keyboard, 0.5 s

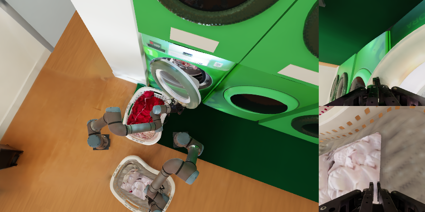R -100 1869 -427, -29 92 26, 69 39 -62, 9. L 240 1627 393, 89 43 17, -23 9 97, 0. Camera 2087, 0 97 24, 100 0 0

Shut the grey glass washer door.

R> r3 z32 L> d41 f12 w62 k2 q9 l5
